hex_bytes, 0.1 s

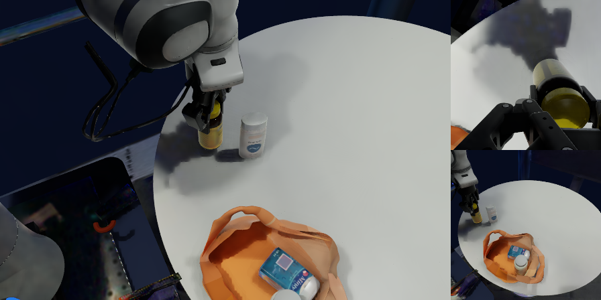R -27 633 493, 0 100 -1, 49 1 87, 49. Camera 727, 0 83 56, 100 0 0

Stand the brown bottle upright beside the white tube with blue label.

7FE7FB824800800800E83
